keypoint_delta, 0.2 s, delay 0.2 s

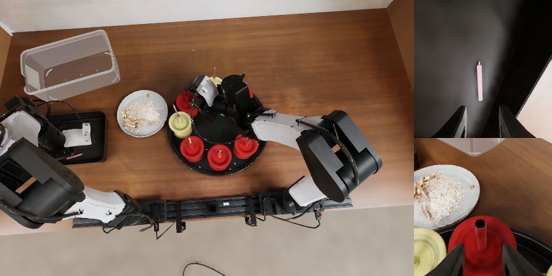R -47 686 343, -78 45 44, 49 1 87, 31. L -455 741 188, -11 99 -6, 31 -2 -95, 24. Camera 812, -1 96 29, 100 1 0

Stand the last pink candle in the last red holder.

R500500500498500496502500504 L497510499500501499497500507
